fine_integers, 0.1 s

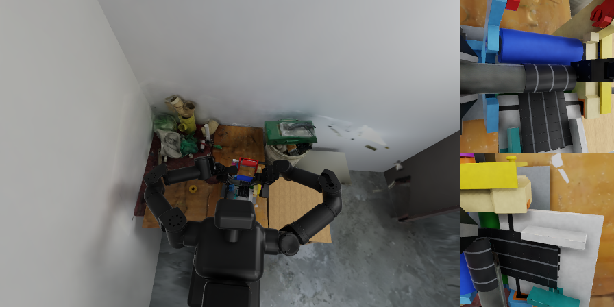R 373 -114 174, 2 42 -90, 7 90 43, 0. L 377 34 165, -6 -49 -87, -100 9 1, 33. Camera -85 14 1424, 47 2 -88, 9 -100 2
37345,-11401,17385,1159,30556,6827,0,37667,3439,16501,18361,-20046,4647,3254

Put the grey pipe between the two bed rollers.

37339,-11411,17372,1170,30550,6833,0,37816,3328,16614,18412,-20006,4671,1554
